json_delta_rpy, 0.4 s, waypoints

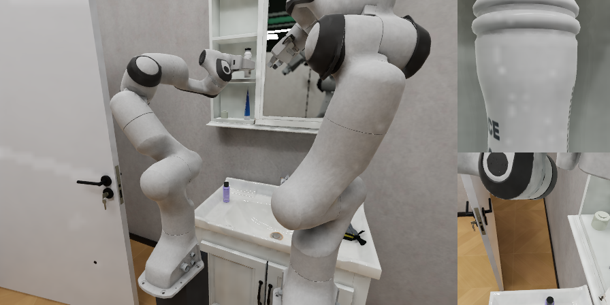R 448 25 687, 2 70 -71, 100 -3 0, 66. L 638 210 701, 89 -45 -10, -46 -89 -1, 37. Camera -506 -207 567, 88 40 -26, 42 -91 0

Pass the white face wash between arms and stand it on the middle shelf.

{"right": {"position": {"x": 0.0, "y": 0.0, "z": -0.2}}, "left": {"position": {"x": 9.0, "y": -2.0, "z": -4.4}, "rotation": {"roll": -0.5, "pitch": -0.4, "yaw": 0.1}, "grip": 0.41}}
